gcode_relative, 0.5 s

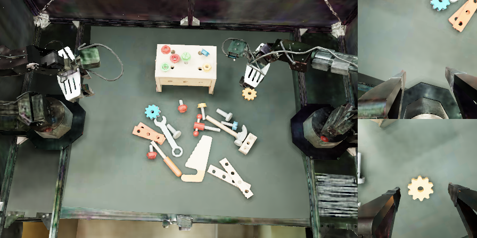R 159 -196 102, 9 21 -97, 91 -40 0, 59. L 59 299 216, 13 -36 -92, -95 -33 0, 49. Camera -320 25 1050, 32 1 -95, 4 -100 1

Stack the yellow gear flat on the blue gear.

T1 G91 G1 X-15.5 Y-23.8 Z-38.8 A0.0 B0.0 C0.0 S60.2
T2 G91 G1 X0.0 Y0.0 Z0.0 A0.0 B0.0 C0.0 S49.5
